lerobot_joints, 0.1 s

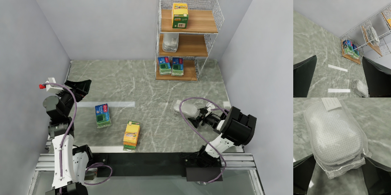R joints -34 95 16 27 -72 -48, 272 -303 32, 69 68 -24, 70 -72 -3, 84. L joints 17 39 35 2 26 -47, 295 295 311, 99 -15 -2, -8 -67 73, 85. Camera -170 0 974, 51 -1 -86, 0 -100 1
{"right_j1.pos": -34.1, "right_j2.pos": 95.1, "right_j3.pos": 15.9, "right_j4.pos": 27.4, "right_j5.pos": -71.9, "right_j6.pos": -48.4, "right_grip.pos": 99, "left_j1.pos": 16.5, "left_j2.pos": 39.3, "left_j3.pos": 35.3, "left_j4.pos": 2.4, "left_j5.pos": 26.0, "left_j6.pos": -46.7, "left_grip.pos": 100}

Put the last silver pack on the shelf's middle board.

{"right_j1.pos": -34.1, "right_j2.pos": 95.1, "right_j3.pos": 15.9, "right_j4.pos": 27.4, "right_j5.pos": -71.9, "right_j6.pos": -48.4, "right_grip.pos": 95, "left_j1.pos": 16.5, "left_j2.pos": 39.3, "left_j3.pos": 35.3, "left_j4.pos": 2.4, "left_j5.pos": 26.0, "left_j6.pos": -46.7, "left_grip.pos": 100}
